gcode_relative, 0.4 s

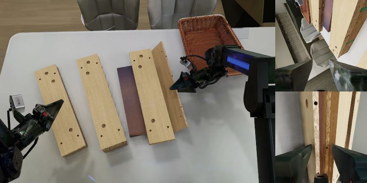R 449 -193 83, 0 83 -56, 1 56 83, 36. L 420 202 223, 67 -64 -39, -3 50 -87, 33. Camera 173 13 800, 38 -8 -92, -21 -98 0

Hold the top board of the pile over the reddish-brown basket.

T1 G91 G1 X-0.4 Y1.2 Z2.3 A2.2 B-0.1 C-0.1 S35.9
T2 G91 G1 X0.0 Y0.0 Z0.0 A0.0 B0.0 C0.0 S34.0
